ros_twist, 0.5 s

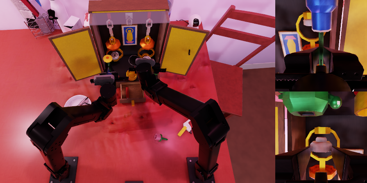R 495 -64 154, 94 -2 -35, 2 100 0, 40. L 449 115 174, 100 10 0, -10 100 0, 9. Camera -5 -4 861, 43 -2 -90, 0 -100 2

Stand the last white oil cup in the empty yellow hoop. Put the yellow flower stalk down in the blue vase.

right_twist: {linear: {x: 0.000, y: 0.000, z: 0.000}, angular: {x: 0.00, y: 0.00, z: 0.00}}
right_gripper: {position: 0.000}
left_twist: {linear: {x: -0.001, y: 0.000, z: -0.026}, angular: {x: 0.00, y: 0.00, z: 0.00}}
left_gripper: {position: 0.000}
